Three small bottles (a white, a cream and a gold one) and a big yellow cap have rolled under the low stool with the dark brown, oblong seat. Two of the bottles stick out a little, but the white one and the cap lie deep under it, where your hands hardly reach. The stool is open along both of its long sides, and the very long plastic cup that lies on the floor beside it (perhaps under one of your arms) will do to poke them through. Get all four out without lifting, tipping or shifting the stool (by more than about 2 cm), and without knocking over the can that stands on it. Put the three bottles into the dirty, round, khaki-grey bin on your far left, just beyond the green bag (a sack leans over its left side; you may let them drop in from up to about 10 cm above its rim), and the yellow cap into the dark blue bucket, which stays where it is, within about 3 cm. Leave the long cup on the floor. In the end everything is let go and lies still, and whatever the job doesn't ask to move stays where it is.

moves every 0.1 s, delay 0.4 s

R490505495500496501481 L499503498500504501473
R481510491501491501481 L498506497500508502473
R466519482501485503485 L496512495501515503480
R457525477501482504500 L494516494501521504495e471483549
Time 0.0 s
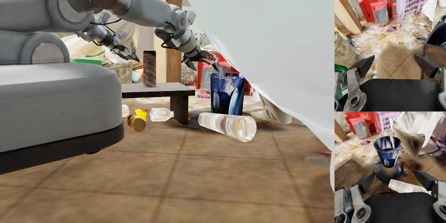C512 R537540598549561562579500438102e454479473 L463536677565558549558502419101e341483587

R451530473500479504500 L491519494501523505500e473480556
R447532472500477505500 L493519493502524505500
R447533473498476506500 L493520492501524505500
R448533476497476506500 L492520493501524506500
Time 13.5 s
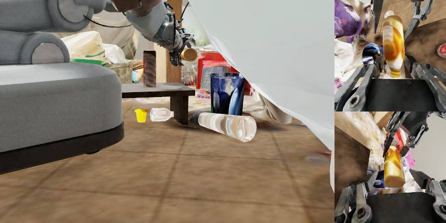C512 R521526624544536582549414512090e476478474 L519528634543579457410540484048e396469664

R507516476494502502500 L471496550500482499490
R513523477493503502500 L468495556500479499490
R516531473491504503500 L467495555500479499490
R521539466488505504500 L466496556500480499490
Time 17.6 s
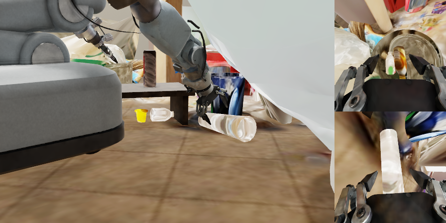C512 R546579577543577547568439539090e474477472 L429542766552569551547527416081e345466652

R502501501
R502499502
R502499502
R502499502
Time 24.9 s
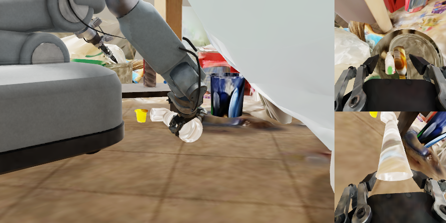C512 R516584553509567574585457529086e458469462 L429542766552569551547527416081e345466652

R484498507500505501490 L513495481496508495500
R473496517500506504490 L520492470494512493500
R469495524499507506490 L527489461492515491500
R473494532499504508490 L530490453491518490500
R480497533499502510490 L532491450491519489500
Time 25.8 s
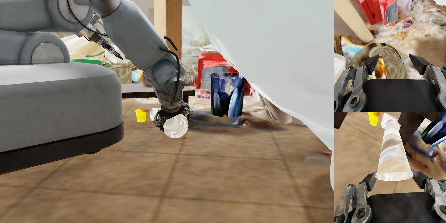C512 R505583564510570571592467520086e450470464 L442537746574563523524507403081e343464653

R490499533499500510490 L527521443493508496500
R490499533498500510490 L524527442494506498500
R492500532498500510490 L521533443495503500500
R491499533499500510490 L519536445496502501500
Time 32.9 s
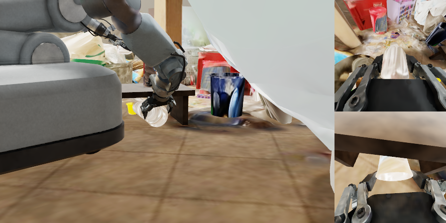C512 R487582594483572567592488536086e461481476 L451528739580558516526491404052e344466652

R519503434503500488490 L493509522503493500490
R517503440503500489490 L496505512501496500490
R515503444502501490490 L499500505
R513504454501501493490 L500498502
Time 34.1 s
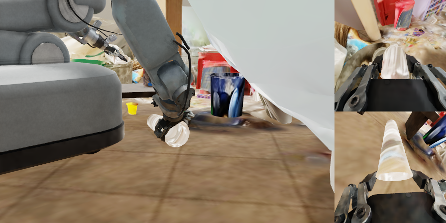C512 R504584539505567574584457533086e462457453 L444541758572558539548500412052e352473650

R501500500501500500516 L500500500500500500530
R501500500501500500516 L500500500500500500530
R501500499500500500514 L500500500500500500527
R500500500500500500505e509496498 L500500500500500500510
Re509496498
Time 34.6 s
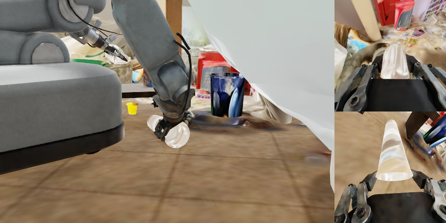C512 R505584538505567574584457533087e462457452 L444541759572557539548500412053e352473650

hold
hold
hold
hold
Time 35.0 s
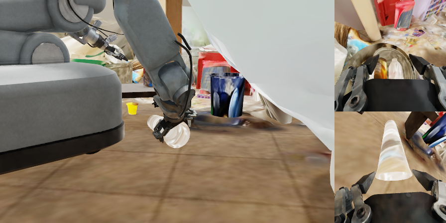C512 R505584538506567574584457532101e464457452 L444541759572557539548500412081e352473650

hold
hold
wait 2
R499491495 L504499490501503500500
R499483489 L508499479502506500500
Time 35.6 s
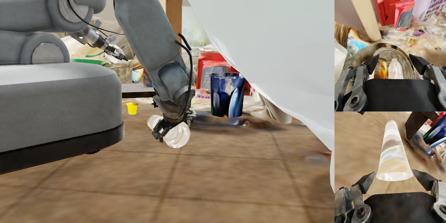C512 R505584538505567574584457533101e464456452 L444541759572557539548500412081e352473650

R495471490500505500500 L514501462502511501500
R492463495500509500500 L518502451503514502500
R487464506501510500500e488467484 L520504441503516502500
R490468514501511500500e486474489 L520507435503517501500
R490476515501508501500 L516512433502517502500
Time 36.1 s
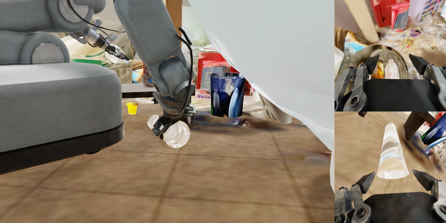C512 R505581536506567574584457532101e465453450 L446540755574556537545501410081e350473649

R492482512501506500500 L512516433501516502500
R497491505500503500500 L507519434500515502500
R497496502 L503523434499514503500
L499527436499512504500
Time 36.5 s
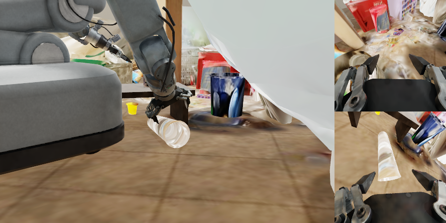C512 R502567537518567572588457518101e459441444 L454541730580556522522507403081e343472644

L496530437498511503500
L493532437497511503500
L491534438497511504500
L492532441497510504500
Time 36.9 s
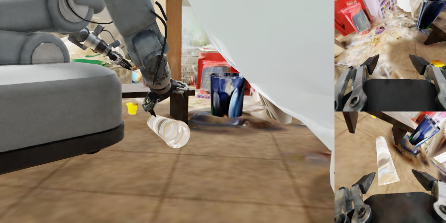C512 R501564539521567572589457514101e456439443 L457548705581558505501508400081e338471639

L493530443497509503500
L493525451497507503500
L493523458498506503500
L495517468499505502500
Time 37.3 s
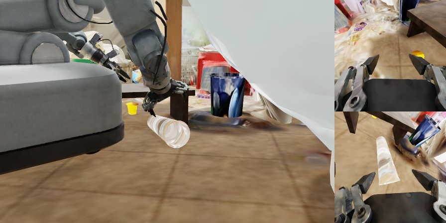C512 R501564539521567571589457514101e456438443 L455560681578562492485505401081e335471635

L496515473498504501500
L497509486
L497505494
L498502499
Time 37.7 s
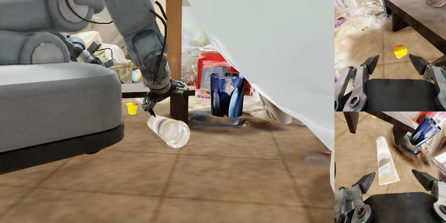C512 R501564539521567571589457515101e456438443 L453569663575564482475502403081e334472632

L498502499
L498502499
L498502499
L498501499
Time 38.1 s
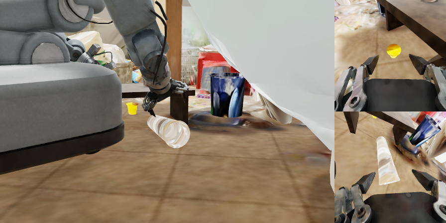C512 R501564539521567571589457515101e456438443 L452572658574564479473500404081e335473631

L499501499
L499501498
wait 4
L505505499
L510511497
L518518496501500500500
L522523496
L521521496
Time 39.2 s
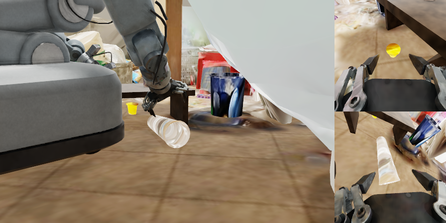C512 R501564539521567571589457515101e456438443 L452573658574564479473500404081e335473631

L518519498
L513514501
L510510500
L505505502
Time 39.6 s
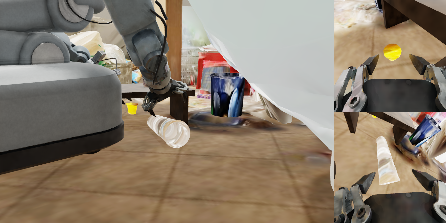C512 R501564539521567571589457515101e456438443 L458579655573565479472501404081e341478630

L503501502
L501499503
L501499502
L501499502
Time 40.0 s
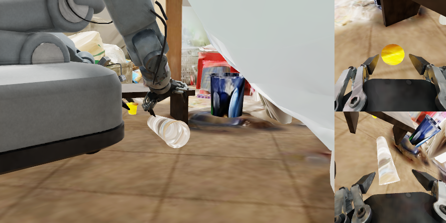C512 R501564539521567571589457515101e456438443 L463586654573565479473501404081e347482629

L501499502
hold
hold
hold
L500500500500501500460
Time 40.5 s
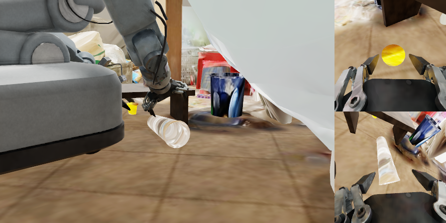C512 R501564539521567571589457515101e456438443 L464586654573565480473501404081e348482629

L500500500500501500460
L500500500500500500460
L500501499500500500460
L500501499500500500460
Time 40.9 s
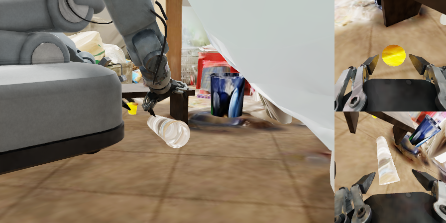C512 R501564539521567571589457515101e456438443 L464586654574565480473501404081e348482629

L500501498500500500460
L500501498500500500460
hold
hold
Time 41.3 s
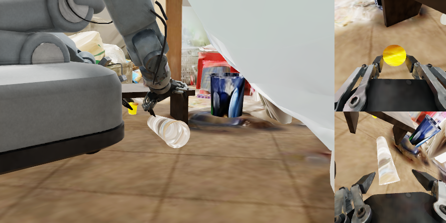C512 R501564539521567571589457515101e456438443 L464585655574565480472501404051e348482629

hold
L498491505498499501490
L498481512497498501490
L505461525497495500490
L512448531495494500490
L527441527494493499490
L539440524494492499490
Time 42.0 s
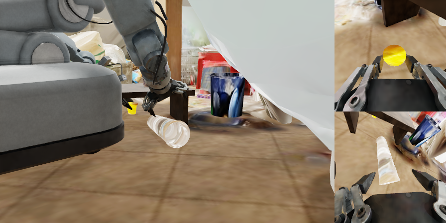C512 R501564539521567571589457515101e456438443 L463585654573565479473499404051e348482629

L552443512495493499490
L559449506495494499490
L564455496494494498490
L565461494495494499490
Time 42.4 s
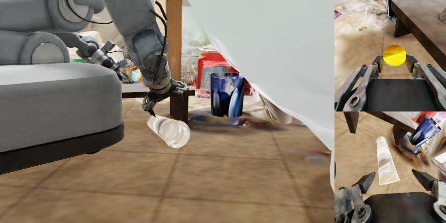C512 R501564539521567571589457515101e456438443 L466569664573565480482490402051e344479633

L566465489496495499490
L567465489497495499490
L566470486498496500490
L566474485500497501490
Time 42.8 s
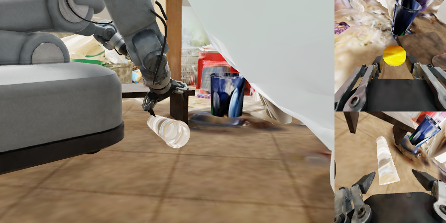C512 R501564539521567571589457515101e456438443 L491549665574564482494480402051e357484635

L566482481503500501490
L562493480508503504490
L564498469509505504490e561482525
L561504471513506504490
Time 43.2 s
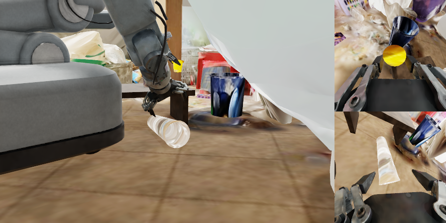C512 R501564539521567571589457515101e456438443 L517537659575564484501475403051e377488636

L556509471512507504490
L551513474511506504490e560482498
L539522486509504503490e548482499
L529530493507502502490
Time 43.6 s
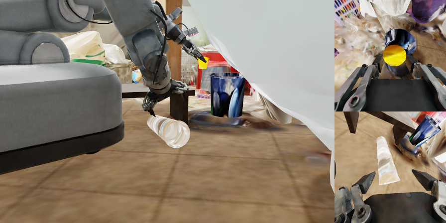C512 R501564539521567571589457515101e456438443 L543535648572568489499485401051e398481650

L516535502503500502490
L511532503
L507525507e516491500
L506520504e514490502
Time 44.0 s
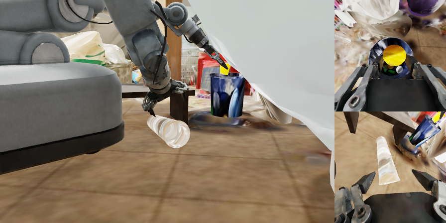C512 R501564539521567571589457515101e456438443 L561540637569572492491498400051e419476648

L504509506
L501502505
L502497503
L502496503
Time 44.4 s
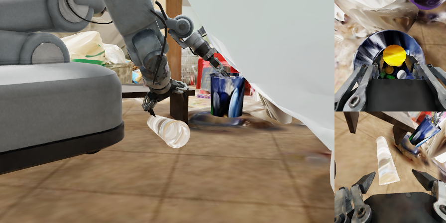C512 R501564539521567571589457515101e456438443 L567554636568573493491499400051e427474644

L502497503
L502497503
L501498502
hold
hold
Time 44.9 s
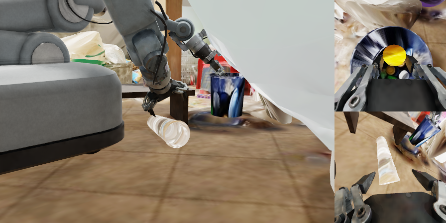C512 R501564539521567571589457515101e456438443 L567556637568573494491500400051e429473644

hold
hold
L500499500500500500514
L500499500500500500514
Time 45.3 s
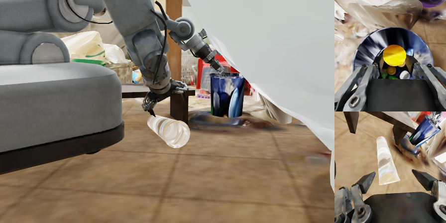C512 R501564539521567571589457515101e456438443 L567555638568573494491500400051e429472645

L500499500500500500512
hold
L495493501e495494513
L490487501e489493519
L484475502
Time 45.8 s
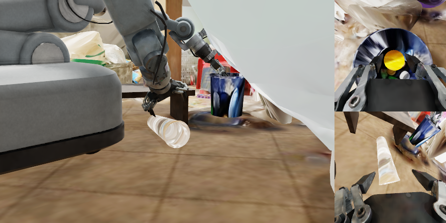C512 R501564539521567571589457515101e456438443 L567555637568573494491500400062e429472645

L479467497
L479462496
L480463495e477489525
L484467496e483485524
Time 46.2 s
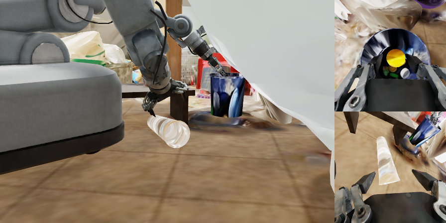C512 R501564539521567571589457515101e456438443 L564551639568574495492500400064e426470650

L486471499
L490480497
L493485498e495486514
L496492498e499487511
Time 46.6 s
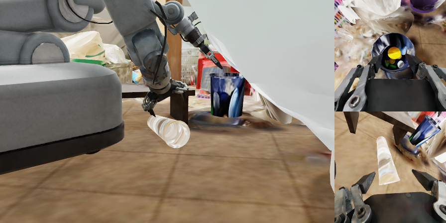C512 R501564539521567571589457515101e456438443 L555538640568573494492500400064e416468659

L499497500
L500501498
hold
hold
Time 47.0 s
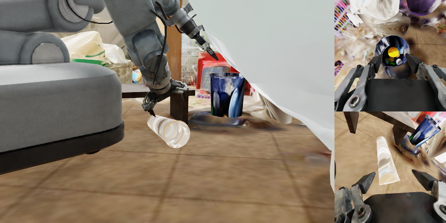C512 R501564539521567571589457515101e456438443 L551531639568573494492499400064e412464664

hold
hold
hold
hold
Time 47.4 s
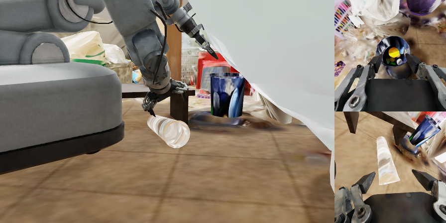C512 R501564539521567571589457515101e456438443 L551530640568573494491500400064e412463665

hold
hold
hold
hold
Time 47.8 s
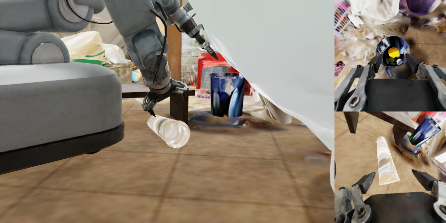C512 R501564539521567571589457515101e456438443 L551530640568573494491500400064e412463665

hold
hold
hold
hold
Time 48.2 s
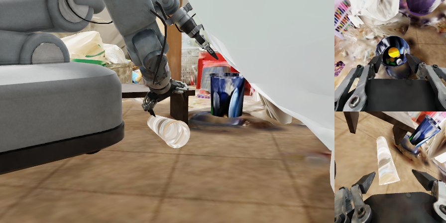C512 R501564539521567571589457515101e456438443 L551530639568573494491500400064e412463665

hold
hold
hold
hold
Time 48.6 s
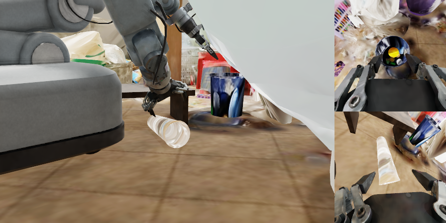C512 R501564539521567571589457515101e456438443 L551530639568573494491500400064e412463665

done
